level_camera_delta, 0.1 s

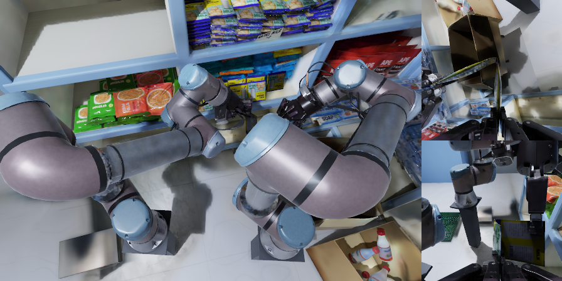R 221 759 483, -74 64 -22, -25 4 97, 3. L 131 770 540, 62 77 13, -78 60 15, 7. Camera 1346, 0 87 49, 100 0 0

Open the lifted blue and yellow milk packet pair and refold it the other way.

R491508503500500500497 L509493497521526504493
